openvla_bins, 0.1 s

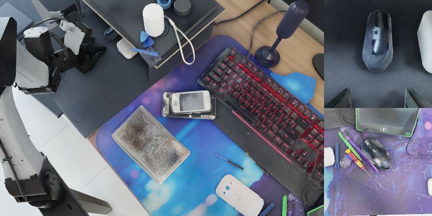R 277 286 354, 33 5 94, 65 71 -27, 98. L -193 -184 859, 62 -48 63, 75 60 -28, 46. Camera 746, 0 -36 -93

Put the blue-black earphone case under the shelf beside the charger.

128 128 128 128 128 128 255 125 139 112 129 128 125 120
